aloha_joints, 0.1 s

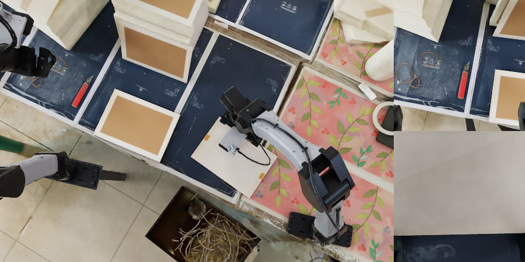R joints 50 123 88 -54 3 -107, 265 -111 13, 5 -2 -100, 39 92 0, 97. L joints 14 76 98 -85 6 12, 269 462 312, 46 0 -89, -1 -100 0, 98. Camera 50 -6 1062, 16 4 -99, 22 -97 0
[0.237, 1.334, 1.708, -1.482, 0.107, 0.218, 1.00, 0.876, 2.146, 1.534, -0.941, 0.046, -1.872, 0.99]

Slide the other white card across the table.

[0.237, 1.334, 1.708, -1.482, 0.107, 0.218, 1.00, 0.984, 2.107, 1.459, -0.926, 0.006, -1.771, 0.99]
